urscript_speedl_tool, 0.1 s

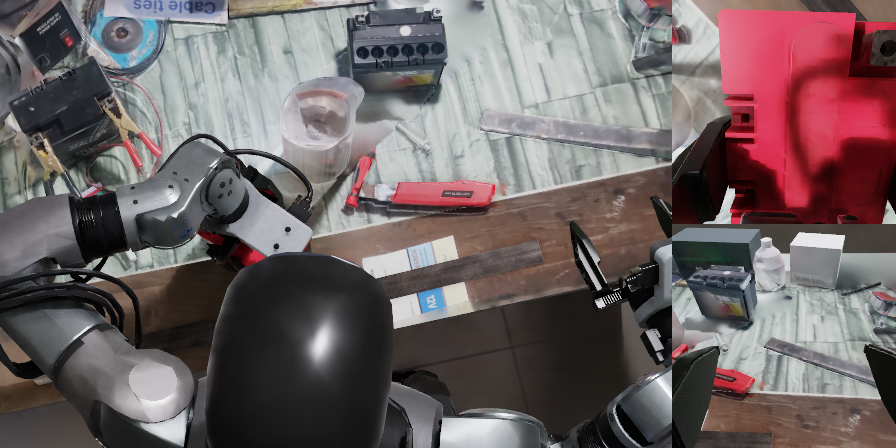R 280 808 185, -31 27 91, 95 6 30, 82. L -88 920 188, 22 96 -17, -56 -2 -83, 69. Camera 1002, 0 98 22, 100 0 0

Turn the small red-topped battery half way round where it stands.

speedl(in_tool([0.000, 0.000, 0.000, 0.00, 0.00, 0.00]), a=5) # right
rq_move(0) # right
speedl(in_tool([0.008, 0.001, -0.018, -0.19, -0.01, 0.71]), a=5) # left
rq_move(168) # left
